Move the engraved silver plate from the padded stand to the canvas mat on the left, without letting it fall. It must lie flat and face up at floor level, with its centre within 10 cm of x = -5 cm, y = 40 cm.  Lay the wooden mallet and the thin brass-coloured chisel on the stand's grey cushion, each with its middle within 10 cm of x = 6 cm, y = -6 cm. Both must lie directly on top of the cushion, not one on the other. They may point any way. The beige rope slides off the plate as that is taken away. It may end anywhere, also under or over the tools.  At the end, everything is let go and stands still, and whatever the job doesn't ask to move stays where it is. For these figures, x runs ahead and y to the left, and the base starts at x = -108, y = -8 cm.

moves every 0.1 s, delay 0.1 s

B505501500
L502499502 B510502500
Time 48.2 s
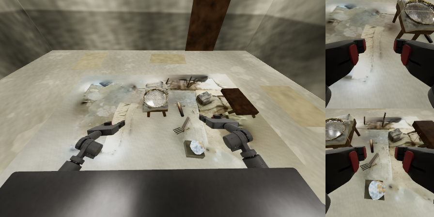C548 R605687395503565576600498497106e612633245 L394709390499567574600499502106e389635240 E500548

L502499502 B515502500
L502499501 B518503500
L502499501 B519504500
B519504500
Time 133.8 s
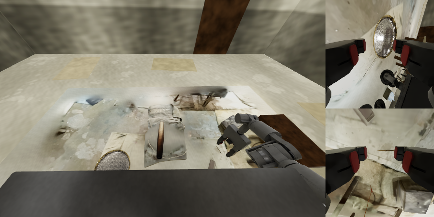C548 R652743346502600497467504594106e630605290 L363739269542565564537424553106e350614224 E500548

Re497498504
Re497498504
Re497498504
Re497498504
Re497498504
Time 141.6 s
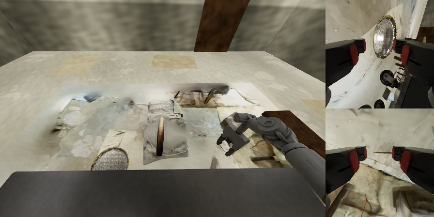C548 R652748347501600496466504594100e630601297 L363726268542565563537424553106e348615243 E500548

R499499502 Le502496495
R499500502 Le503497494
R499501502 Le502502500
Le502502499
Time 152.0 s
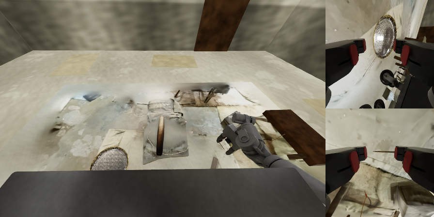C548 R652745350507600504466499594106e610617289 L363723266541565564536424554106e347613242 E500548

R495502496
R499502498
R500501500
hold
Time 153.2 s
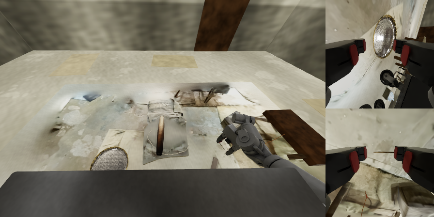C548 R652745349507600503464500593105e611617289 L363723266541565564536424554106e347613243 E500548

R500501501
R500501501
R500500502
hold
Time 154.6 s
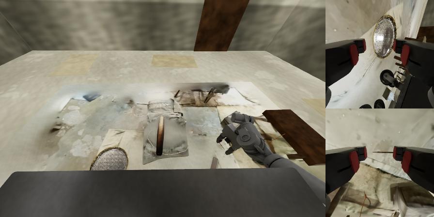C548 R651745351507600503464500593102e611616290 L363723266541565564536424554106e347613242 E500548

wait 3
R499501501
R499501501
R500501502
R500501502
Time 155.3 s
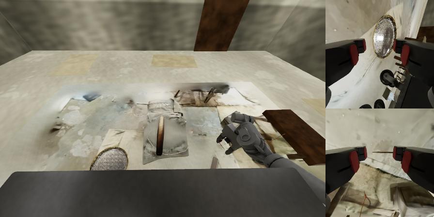C548 R651745351507600503464500593102e612616290 L363723266541565564536424554106e347613242 E500548

R499501501
R500500502
R499500501
hold
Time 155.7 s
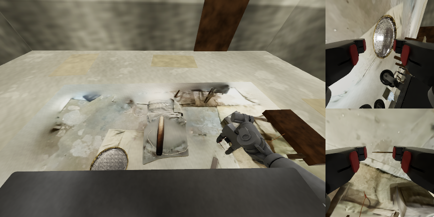C548 R651745351507600503464500593102e612615290 L363723266541565564536424554106e347613242 E500548

hold
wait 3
R500501501
R500501502
R500500502
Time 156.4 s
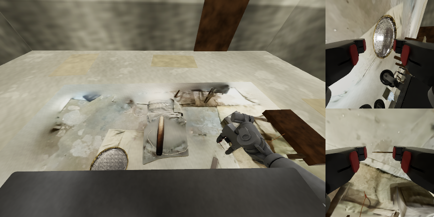C548 R651745351507600503464500593101e612615291 L363723266541565564536424554106e347613242 E500548

R500500502
R499501502
hold
hold
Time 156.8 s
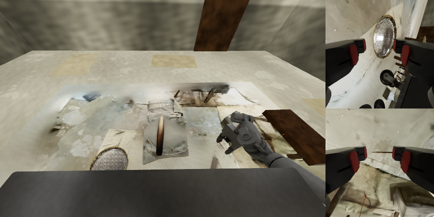C548 R651745351507600503464500593101e612615291 L363723266541565564536424554106e347613242 E500548

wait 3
R500500502
R500500502
R500501502
R500501502
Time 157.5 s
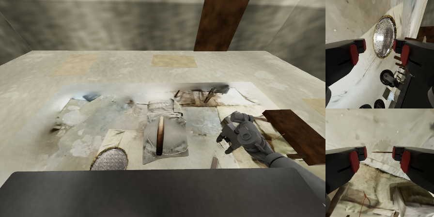C548 R651745352507600503464500593102e612615291 L363723266541565564536424554106e347613242 E500548

R500500502
hold
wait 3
R500501501
R499501502
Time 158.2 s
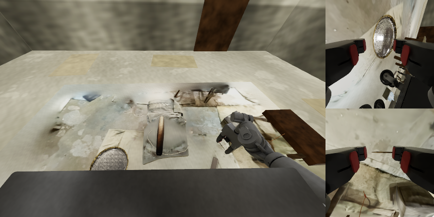C548 R651745352507600503464500593101e613614291 L363723266541565564536424554106e347613242 E500548

R499501502
R500502502
R500501502
R500500503
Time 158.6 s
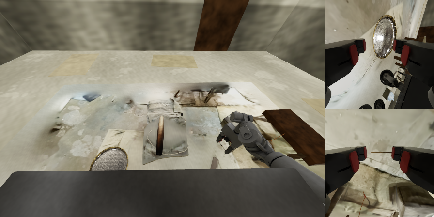C548 R651745353508600503464500593100e613614292 L363723266541565564536424554106e347613242 E500548

R498501502
R499500502
hold
hold
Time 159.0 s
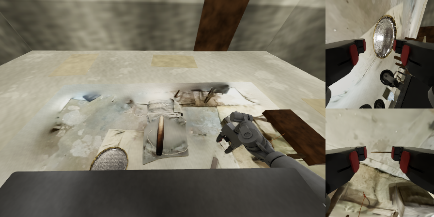C548 R651745353508600503464500593100e613614292 L363723266541565564536424554106e347613242 E500548

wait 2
R500500499
R501500497
R501500497
R501500496
R501499496
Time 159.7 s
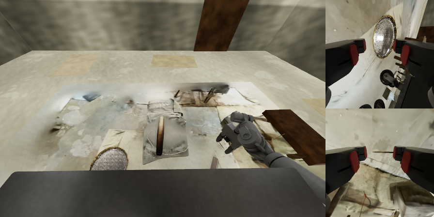C548 R651745352508600503465499594106e612615291 L363723266541565564536424554106e347613242 E500548

R501499496
R501498496
R501498497
R500499498
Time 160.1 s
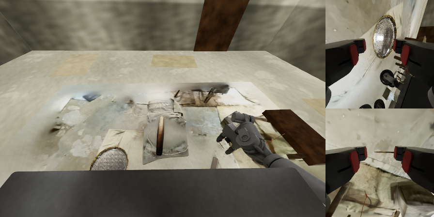C548 R651744351507600503465499594106e611616290 L363723266541565564536424554106e347613242 E500548

R500499499
R500500500
R500500501
hold
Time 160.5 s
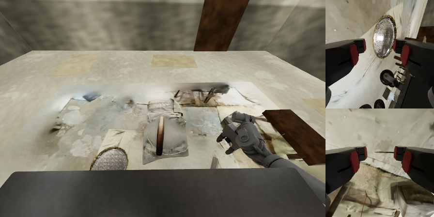C548 R651744350507600503465500594106e610616290 L363723266541565564536424554106e347613242 E500548

hold
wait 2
R499501502
R498501503
R499501503
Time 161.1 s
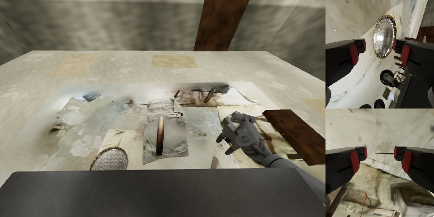C548 R650744350507600503464500593106e611616290 L363723266541565564536424554106e347613242 E500548

R500501503
R500502503
R500502502
hold
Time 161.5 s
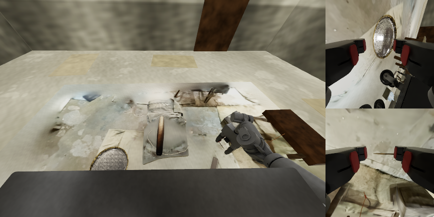C548 R650745351507600503464500593105e611615291 L363723266541565564536424554106e347613242 E500548

hold
hold
R500500502
R500499503
R501500503
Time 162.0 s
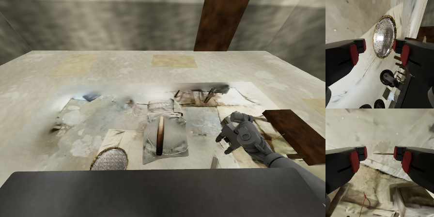C548 R650745352507600503464500593106e612615291 L363723266541565564536424554106e347613242 E500548

R502501502
R502501501
R501502501
R500503500
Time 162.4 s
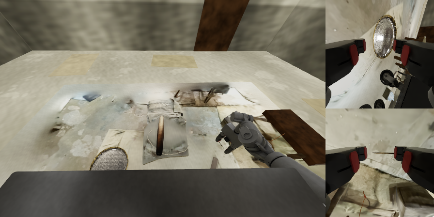C548 R650745353507600503464500593106e613614292 L363723266541565564536424554106e347613242 E500548

R500502500
R500502500
R500502500
hold
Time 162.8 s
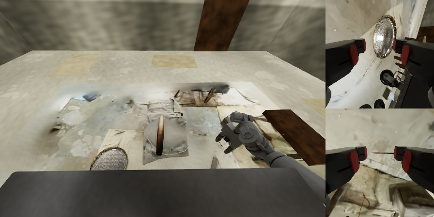C548 R650746353507600503464500593106e614614292 L363723266541565564536424554106e347613242 E500548

hold
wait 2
R500498500
R500495500
R500496499
